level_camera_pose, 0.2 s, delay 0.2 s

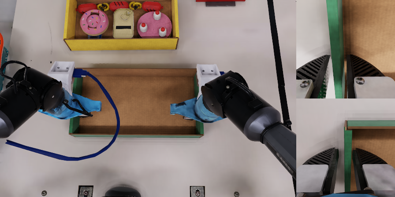R 131 664 138, 1 100 5, -100 0 1, 24. L -196 664 146, 0 100 5, 100 0 -2, 24. Camera 834, -1 96 27, 100 1 0
R533666284501600505400500501024 L451666287500600505600500498024

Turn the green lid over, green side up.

R533648286495600508401494512026 L450648287507599512599492509026
